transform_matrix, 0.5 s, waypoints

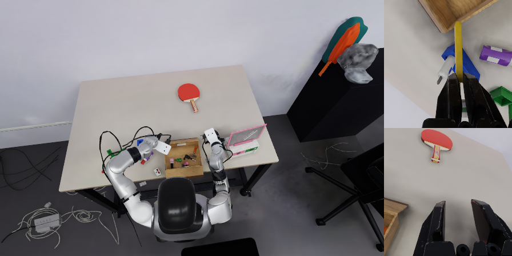R 416 -168 127, 92 6 -38, 20 -91 35, 30. L 370 133 128, 45 3 -89, -78 49 -38, 7. Camera -134 -40 1051, 54 -2 -84, -5 -100 -1
right matrix: 0.330 0.203 0.922 0.416 0.401 -0.914 0.058 -0.168 0.855 0.350 -0.383 0.127; gripper: 0.030
left matrix: -0.426 -0.784 0.452 0.370 -0.870 0.492 0.034 0.133 -0.249 -0.379 -0.891 0.128; gripper: 0.007

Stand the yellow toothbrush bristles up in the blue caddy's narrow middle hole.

right matrix: 0.330 0.203 0.922 0.417 0.401 -0.914 0.058 -0.168 0.854 0.350 -0.383 0.126
left matrix: -0.589 -0.409 0.697 0.397 -0.477 0.872 0.109 0.166 -0.652 -0.268 -0.709 0.139; gripper: 0.000
